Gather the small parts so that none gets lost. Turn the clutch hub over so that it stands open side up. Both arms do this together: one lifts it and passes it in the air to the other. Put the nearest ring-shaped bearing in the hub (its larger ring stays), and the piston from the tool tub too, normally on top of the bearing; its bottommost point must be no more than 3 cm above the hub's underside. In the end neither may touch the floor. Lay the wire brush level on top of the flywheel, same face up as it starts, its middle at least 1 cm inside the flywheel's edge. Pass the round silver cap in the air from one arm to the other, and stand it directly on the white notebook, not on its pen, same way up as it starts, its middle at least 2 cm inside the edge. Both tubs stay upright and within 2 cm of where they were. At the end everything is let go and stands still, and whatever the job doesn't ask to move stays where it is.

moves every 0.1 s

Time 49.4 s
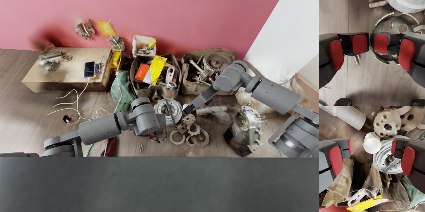C559 R554710374481596521425500434106e613601294 L487720332501599513600499498001e427614283 E500560

L501520501
L501510501e503504493
L501502501e502504494
hold
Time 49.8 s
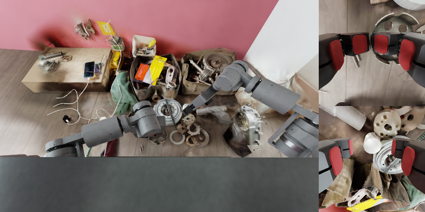C559 R554710374481596521425500434106e613601294 L487725332500599513600500499001e428615281 E500560

hold
hold
L502508501
L504517501
R497508503 L505518501
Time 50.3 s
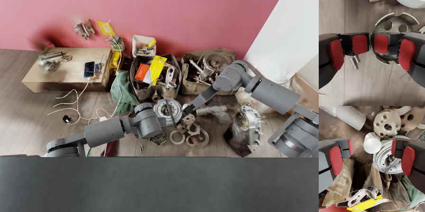C559 R554711374482596521424500434106e612601294 L487729332500599513600500499001e430614281 E500560

R494516505499500499500 L505516502
R494518505 L502511501
R492516505 L502507501e500502498
R495514504 L500503501500500499514e499504496
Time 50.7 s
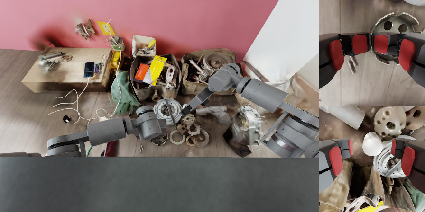C559 R552717376483596520424500435106e606600295 L488733332500599513600500499001e430612283 E500560

R496512503 L500498501500500499511e499505495
R497510502500500500484 L500494500500500500528
R498508501500500500484 L500491500500500500523
R498506501500500500478 L500485500500500500523
